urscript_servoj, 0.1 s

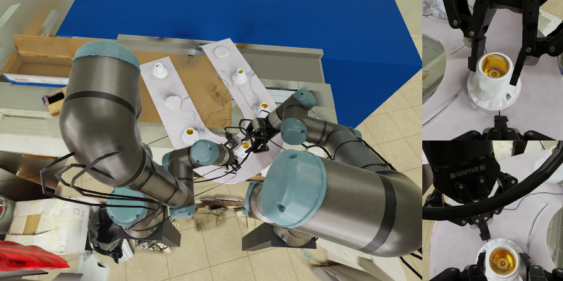R joints 74 -102 143 -114 -65 53, 290 -106 70, -15 48 -87, 96 29 0, 44. L joints 7 -82 157 -191 -75 -207, 248 -60 30, 31 -40 -86, -79 -62 0, 1. Camera -144 39 942, 46 0 -89, 5 -100 2
servoj([1.2947, -1.7754, 2.4899, -1.9840, -1.1362, 0.9320]) # right
rq_move(128) # right
servoj([0.1241, -1.4345, 2.7325, -3.3310, -1.3038, -3.6138]) # left
rq_move(253) # left

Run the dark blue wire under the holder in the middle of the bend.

servoj([1.2960, -1.7632, 2.4996, -2.0038, -1.1349, 0.9331]) # right
rq_move(247) # right
servoj([0.1241, -1.4333, 2.7321, -3.3309, -1.3038, -3.6138]) # left
rq_move(254) # left
